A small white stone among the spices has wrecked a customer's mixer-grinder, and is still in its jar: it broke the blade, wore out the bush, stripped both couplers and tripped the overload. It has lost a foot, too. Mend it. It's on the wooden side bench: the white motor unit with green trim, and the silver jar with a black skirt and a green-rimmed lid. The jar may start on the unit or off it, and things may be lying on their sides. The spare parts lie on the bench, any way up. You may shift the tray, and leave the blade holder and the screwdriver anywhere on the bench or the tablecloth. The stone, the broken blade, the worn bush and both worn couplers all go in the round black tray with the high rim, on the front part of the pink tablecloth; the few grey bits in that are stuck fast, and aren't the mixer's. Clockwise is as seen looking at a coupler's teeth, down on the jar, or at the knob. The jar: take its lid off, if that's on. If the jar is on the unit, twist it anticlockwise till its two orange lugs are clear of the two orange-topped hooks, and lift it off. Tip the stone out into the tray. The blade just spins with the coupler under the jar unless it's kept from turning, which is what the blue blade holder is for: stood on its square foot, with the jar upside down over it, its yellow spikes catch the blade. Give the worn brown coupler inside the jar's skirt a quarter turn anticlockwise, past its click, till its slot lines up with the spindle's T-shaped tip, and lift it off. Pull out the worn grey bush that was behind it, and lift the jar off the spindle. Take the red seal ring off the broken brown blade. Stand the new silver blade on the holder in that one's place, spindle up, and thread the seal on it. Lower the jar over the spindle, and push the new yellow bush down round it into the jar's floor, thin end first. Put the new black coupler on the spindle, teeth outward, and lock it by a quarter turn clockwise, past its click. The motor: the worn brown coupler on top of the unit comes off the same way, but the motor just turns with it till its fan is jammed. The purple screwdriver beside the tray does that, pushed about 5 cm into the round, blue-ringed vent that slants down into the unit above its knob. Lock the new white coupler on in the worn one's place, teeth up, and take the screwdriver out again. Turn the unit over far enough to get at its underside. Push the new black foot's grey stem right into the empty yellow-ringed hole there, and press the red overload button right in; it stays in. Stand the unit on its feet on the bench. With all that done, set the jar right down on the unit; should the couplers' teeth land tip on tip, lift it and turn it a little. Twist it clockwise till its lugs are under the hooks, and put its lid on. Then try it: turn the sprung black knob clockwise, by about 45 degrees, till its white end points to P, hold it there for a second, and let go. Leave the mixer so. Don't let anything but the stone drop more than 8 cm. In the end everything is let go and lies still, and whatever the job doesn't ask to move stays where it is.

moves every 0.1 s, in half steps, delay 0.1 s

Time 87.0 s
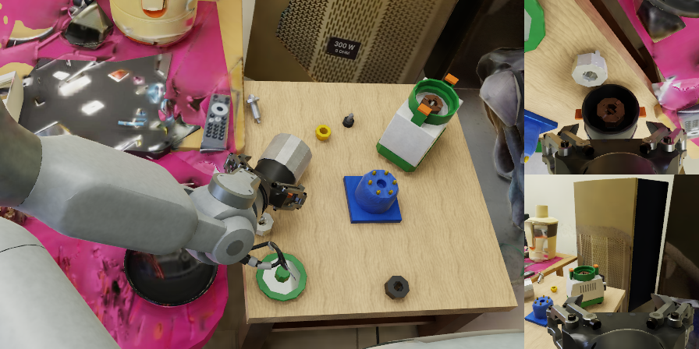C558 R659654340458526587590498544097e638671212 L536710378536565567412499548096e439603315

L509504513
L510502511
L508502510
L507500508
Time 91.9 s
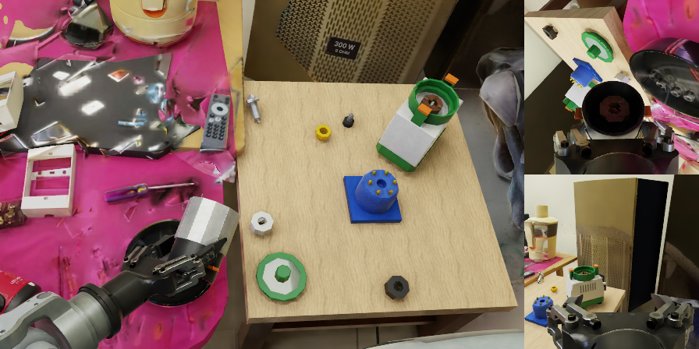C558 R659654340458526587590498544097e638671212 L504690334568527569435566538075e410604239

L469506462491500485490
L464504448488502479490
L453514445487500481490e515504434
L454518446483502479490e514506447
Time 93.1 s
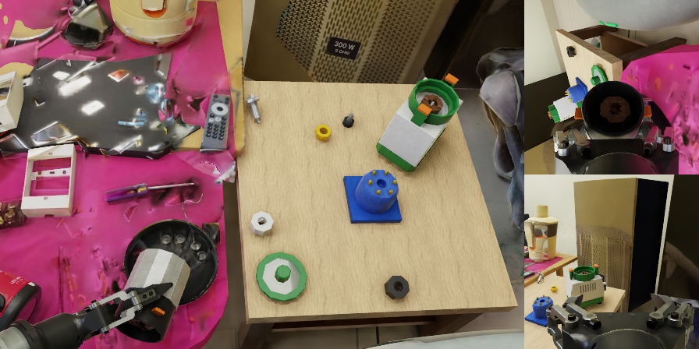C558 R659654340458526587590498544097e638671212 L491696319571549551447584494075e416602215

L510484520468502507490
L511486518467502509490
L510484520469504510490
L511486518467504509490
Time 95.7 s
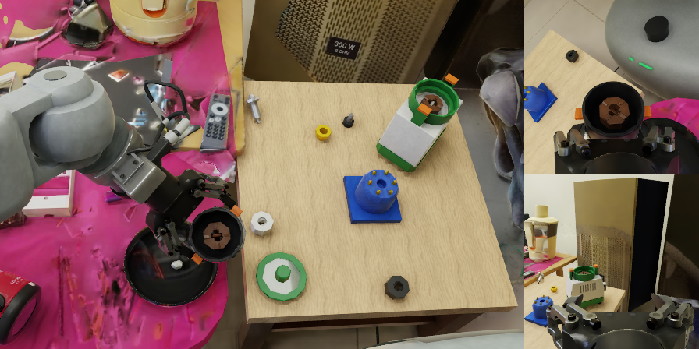C558 R659654340458526587590498544097e638671212 L516688338560580495443538427075e414602276

L561488535491492500490
L561490535491492500490
L563492536489490499490
L562492533489492499490
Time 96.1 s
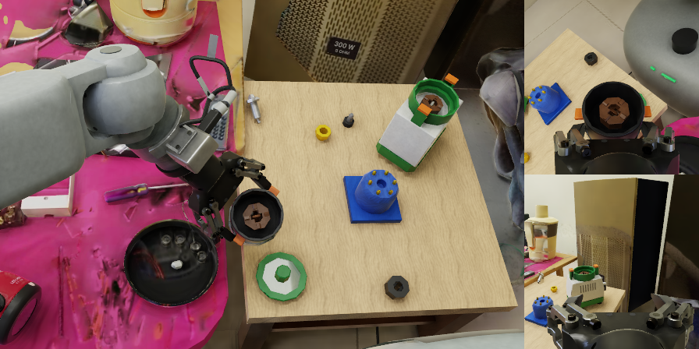C558 R659654340458526587590498544097e638671212 L528687343560580493447533422075e419602288

L561494535491492500490
L563494536491490500490
L564494534490490498490
L563494536489492499490
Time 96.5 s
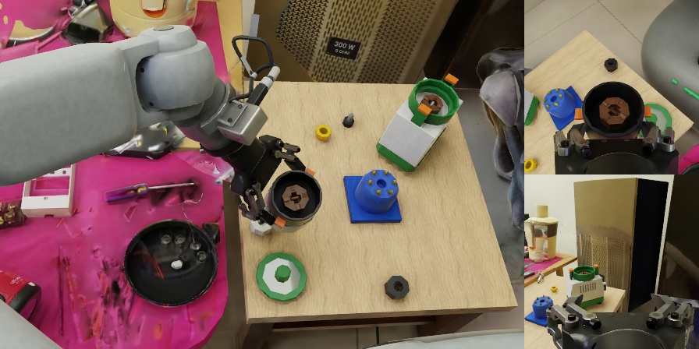C558 R659654340458526587590498544097e638671212 L542686350561579491453526415075e429602303

L562496537489492499490
L563496536491492500490
L561500535491490500490
L565498536489490499490
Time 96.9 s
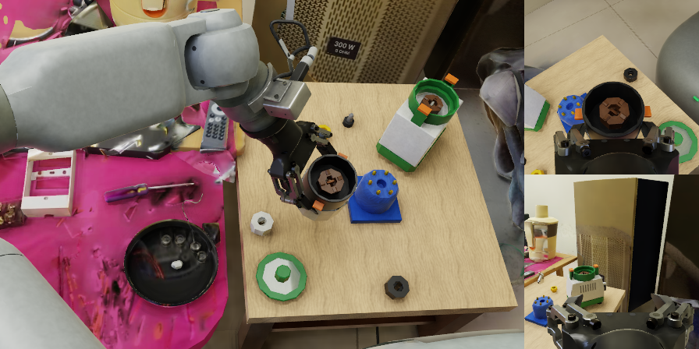C558 R659654340458526587590498544097e638671212 L555686357561578488459519411075e439603314

L563498536489490499490
L560500537488490501490
L561502535487488500490
L557502533488490501490
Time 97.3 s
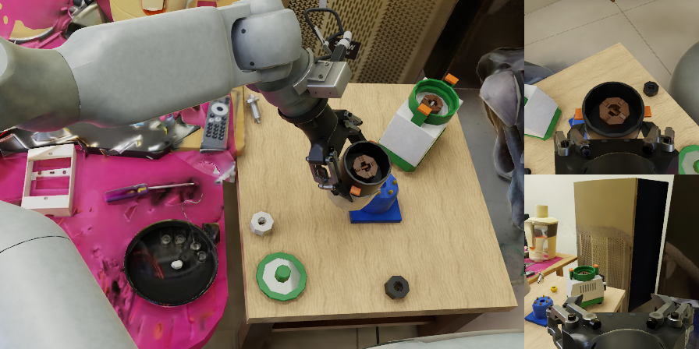C558 R659654340458526587590498544097e638671212 L568686363561578486465510407075e449605322

L536502523494494499490
L530502521494494499490
L528504520493492501490
L532502517494494499490
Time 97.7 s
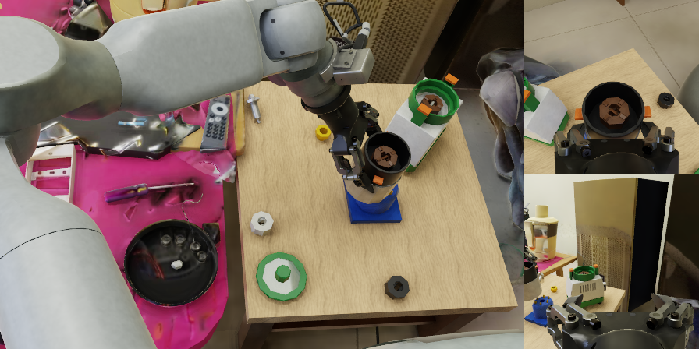C558 R659654340458526587590498544097e638671212 L574687366562577485469506405075e456607326

L524500515494496499490
L516502512496496500490
L516500509
L514500509498498499490e516490508
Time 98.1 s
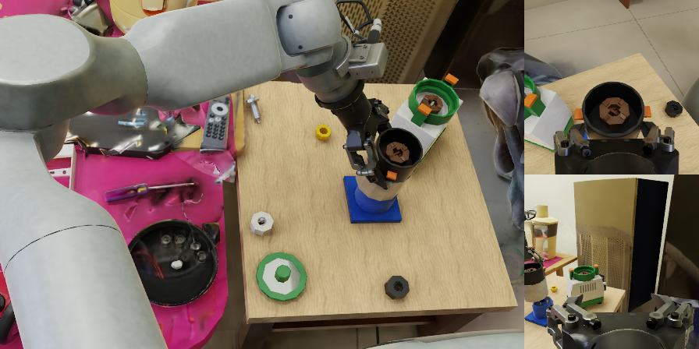C558 R659654340458526587590498544097e638671212 L578688368562577484471503404075e461607328

L513500506496498500490e516488508
L508506506
L506506505497496501490
L505506504
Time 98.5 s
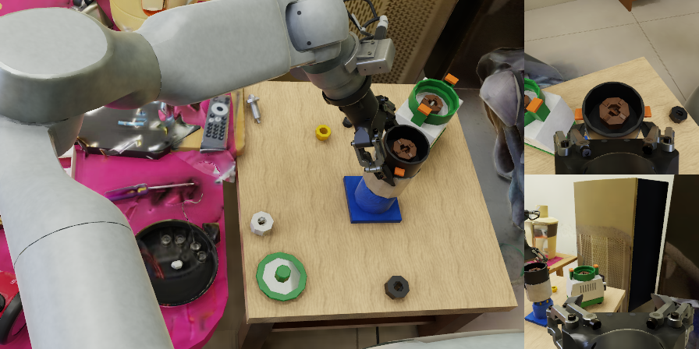C558 R659654340458526587590498544097e638671212 L580688370562576484473501404075e463607329

L502504501
hold
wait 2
L499510502
L497518505
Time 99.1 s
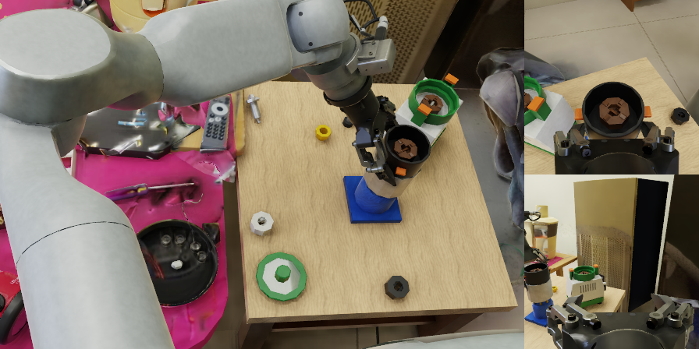C558 R659654340458526587590498544097e638671212 L581689370563576484473501404075e464608329

L497530505
L497538503
L496540498
L496538498
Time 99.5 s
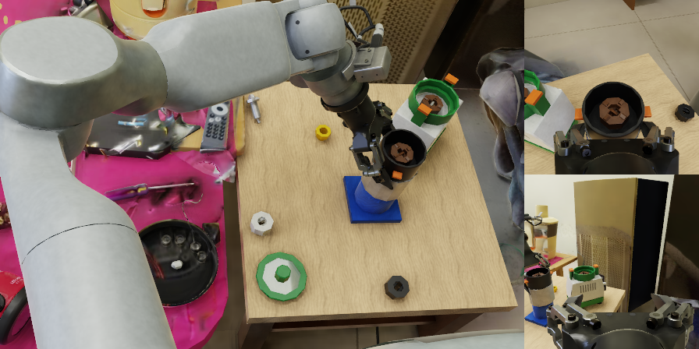C558 R659654340458526587590498544097e638671212 L581695371563576484474501404075e465610330

L498536499e511502505
L497532501e511496505
L495524502
L497512503
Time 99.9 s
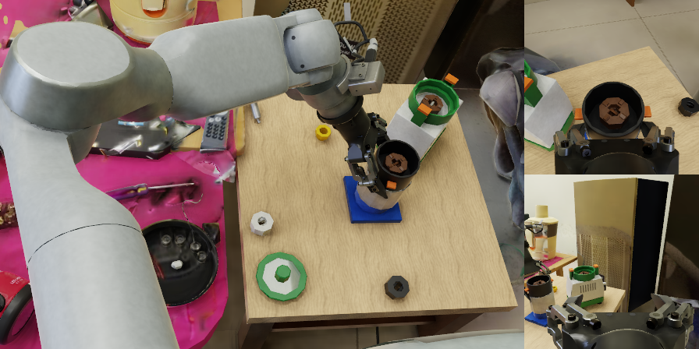C558 R659654340458526587590498544097e638671212 L580700371563576484473501404075e466611330

L498512499
L498516499
L497518501
L497516501e507494503
